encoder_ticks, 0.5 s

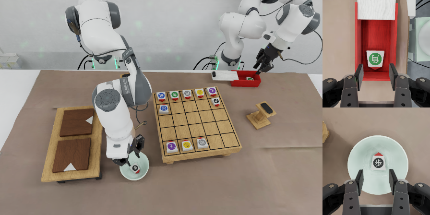R joints 18 42 -3 -67 7 116 -28, 738 -152 95, 10 12 -99, 68 -73 -2, 44. L joints -28 -79 51 -168 38 97 75, 227 477 93, 0 -22 -98, -100 0 0, 44. Camera 1052 -54 873, -59 1 -81, 0 100 2
2256,2522,2017,1283,2127,3366,1735,44,1726,1146,2629,140,2481,3146,2905,44

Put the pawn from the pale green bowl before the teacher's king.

2265,2560,2008,1333,2115,3346,1749,43,1726,1146,2629,140,2481,3146,2905,44
